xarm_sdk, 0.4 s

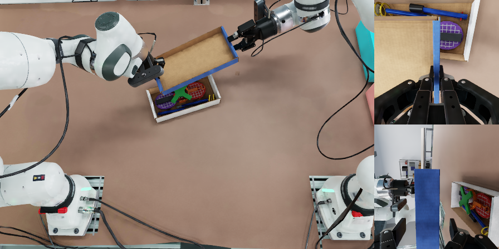R 536 -104 226, -34 92 -22, 6 -21 -98, 70. L 439 186 168, 7 -21 -97, -33 92 -23, 10. Camera -65 22 1036, 33 4 -94, 1 -100 -4
right.set_servo_cartesian([536.1, -103.9, 226.1, -102.6, 1.2, 20.0])
right.set_gripper_position(669)
left.set_servo_cartesian([439.0, 186.0, 167.7, -166.9, -0.2, -160.2])
left.set_gripper_position(95)

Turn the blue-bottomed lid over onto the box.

right.set_servo_cartesian([541.4, -101.9, 227.2, -102.0, 0.8, 19.9])
right.set_gripper_position(675)
left.set_servo_cartesian([439.0, 185.9, 167.8, -166.9, -0.2, -160.2])
left.set_gripper_position(2)
